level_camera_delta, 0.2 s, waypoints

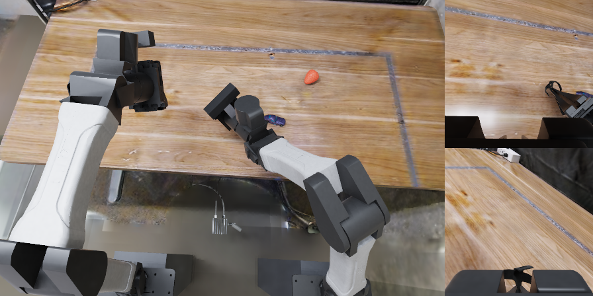R 14 729 416, -51 38 77, 71 -32 63, 3. L -135 572 333, 19 79 59, 98 -21 -4, 18. Camera 797, 1 93 36, 100 -2 0

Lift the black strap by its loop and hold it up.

R484453487522502505497 L522521496483501491501
